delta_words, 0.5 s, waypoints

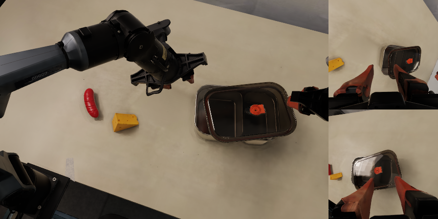R 301 532 270, -26 84 47, 95 32 -6, 46. L 33 541 332, 39 90 18, 91 -41 6, 46. Camera 720, 0 90 43, 100 0 0

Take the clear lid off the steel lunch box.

R right 15 down 41 away 39 tipnear 4 ccw 10 tipleft 3 close 1 L right 56 down 37 near 29 tipnear 7 tipleft 2 close 1
